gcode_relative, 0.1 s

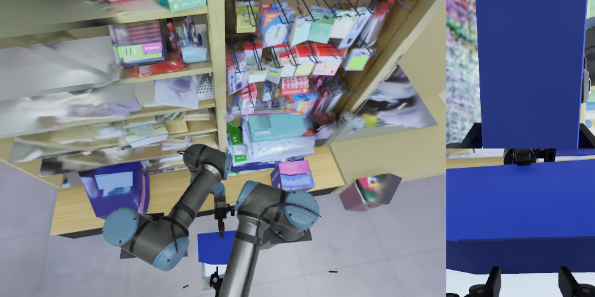R -143 -6 355, 82 -6 -57, -7 -100 0, 60. L 10 -16 359, -100 1 0, 0 4 100, 88. Camera -154 -39 1804, 47 -2 -88, -9 -100 -2

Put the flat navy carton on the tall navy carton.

T1 G91 G1 X0.0 Y0.0 Z0.0 A0.0 B0.0 C0.0 S60.2
T2 G91 G1 X0.0 Y0.0 Z0.0 A0.0 B0.0 C0.0 S83.6
